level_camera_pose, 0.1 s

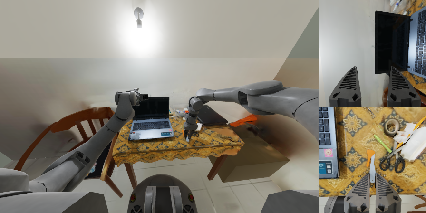R 237 606 530, 0 100 1, 100 0 7, 19. L -182 302 691, -9 38 92, 3 93 -37, 120. Base. Camera 622, 0 50 87, 100 0 0
R559651383500600501600500507019 L455576423491538592503593463120 B500500500

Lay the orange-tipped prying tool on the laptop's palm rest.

R559652382501600501600499507016 L455576423491538592503593463119
